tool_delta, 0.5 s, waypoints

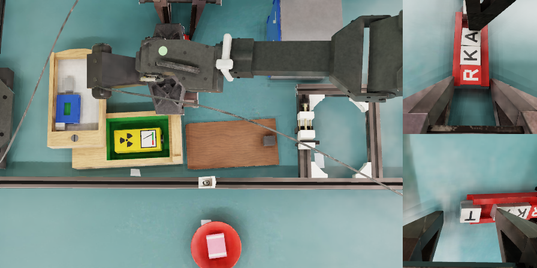R -52 781 251, 9 98 19, 1 -19 98, 49. L -47 791 337, -2 61 -79, -100 0 3, 32. Camera 804, -1 98 18, 100 1 0

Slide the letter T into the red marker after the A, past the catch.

R498510503499499503501 L496499502500499499468
